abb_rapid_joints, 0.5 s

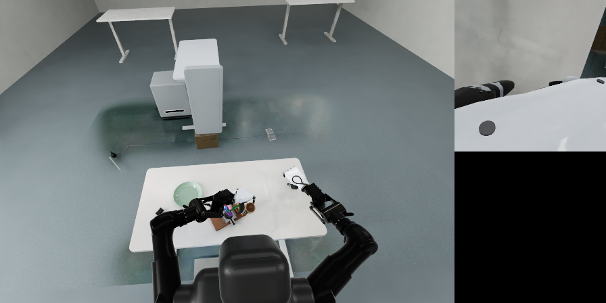R joints 89 -56 -23 75 -89 -15 2, 545 -320 255, 33 31 -89, 85 32 42, 38, tips -27 114 187, -32 174 207, -38 125 157, -59 130 148, -79 136 140. L joints -92 13 -3 -80 65 -19 15, 395 -86 253, -30 -34 -89, 74 -68 1, 55, tips 9 104 197, 10 191 202, 23 127 151, 45 133 146, 66 138 140. Camera -45 34 1238, 65 -2 -76, -5 -100 -2
T_ROB_R: MoveAbsJ [89.5,-56.5,-22.6,74.5,-89.2,-15.5,2.4], vmax, fine, tool0;
T_ROB_R: g_MoveTo 37.6;
T_ROB_R: Set_thumb [-26.8,113.7,187.0];
T_ROB_R: Set_index [-31.7,173.9,207.0];
T_ROB_R: Set_middle [-38.2,124.8,157.0];
T_ROB_R: Set_ring [-58.6,130.3,148.2];
T_ROB_R: Set_little [-78.9,136.4,140.3];
T_ROB_L: MoveAbsJ [-91.6,13.2,-2.8,-79.7,65.0,-19.2,15.2], vmax, fine, tool0;
T_ROB_L: g_MoveTo 54.5;
T_ROB_L: Set_thumb [9.0,104.0,196.6];
T_ROB_L: Set_index [9.8,191.3,202.0];
T_ROB_L: Set_middle [22.9,127.2,150.8];
T_ROB_L: Set_ring [44.6,132.9,145.6];
T_ROB_L: Set_little [65.9,137.6,140.2];

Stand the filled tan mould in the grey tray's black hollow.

T_ROB_R: g_MoveTo 42.7;
T_ROB_R: Set_thumb [-26.7,114.3,186.7];
T_ROB_R: Set_index [-31.8,173.0,206.9];
T_ROB_L: MoveAbsJ [-98.1,38.7,10.5,-75.3,54.5,-25.6,6.4], vmax, fine, tool0;
T_ROB_L: g_MoveTo 8.7;
T_ROB_L: Set_thumb [8.9,103.9,196.6];
